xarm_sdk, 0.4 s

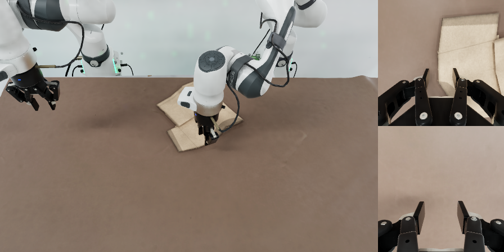R 467 -444 204, 0 0 -100, 4 -100 -1, 46. L 477 46 43, 0 1 -100, -93 -37 0, 46. Camera 1050 -41 877, -60 3 -80, 3 100 2
right.set_servo_cartesian([466.7, -444.3, 203.5, -179.7, 0.2, 2.1])
right.set_gripper_position(450)
left.set_servo_cartesian([477.0, 45.9, 43.5, -180.0, 0.8, -68.2])
left.set_gripper_position(450)

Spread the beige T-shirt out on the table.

right.set_gripper_position(447)
left.set_servo_cartesian([478.7, 43.2, 25.0, -179.9, 0.4, -68.2])
left.set_gripper_position(445)
